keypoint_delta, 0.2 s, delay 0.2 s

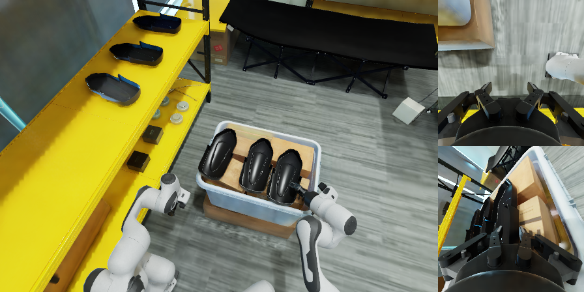R 365 1135 545, -35 58 74, 65 72 -26, 39. L -237 1407 562, -2 100 -2, -31 -2 -95, 85. Camera 1715, 0 82 57, 100 0 0

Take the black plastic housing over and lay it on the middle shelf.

R499503500522524490470469510
